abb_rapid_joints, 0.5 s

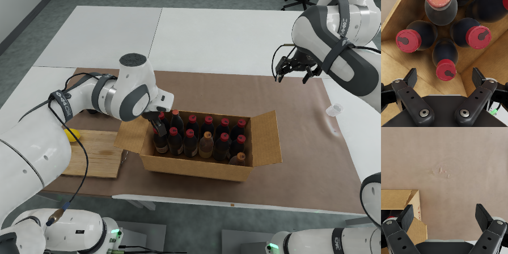R joints 3 -2 3 -95 -1 94 9, 550 -347 332, 0 -1 -100, -4 -100 1, 88. L joints -2 -22 -29 -132 -12 113 30, 385 175 205, 0 0 -100, -79 -62 0, 88. Camera -7 -3 871, 52 5 -85, 7 -100 -1
T_ROB_R: MoveAbsJ [2.6,-1.9,3.1,-95.0,-0.7,94.0,9.1], vmax, fine, tool0;
T_ROB_R: g_MoveTo 87.6;
T_ROB_L: MoveAbsJ [-2.4,-22.5,-29.0,-132.1,-12.1,112.6,29.8], vmax, fine, tool0;
T_ROB_L: g_MoveTo 87.5;

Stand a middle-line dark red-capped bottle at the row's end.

T_ROB_L: MoveAbsJ [-2.7,-22.5,-29.3,-133.1,-12.1,113.4,28.3], vmax, fine, tool0;
T_ROB_L: g_MoveTo 87.6;
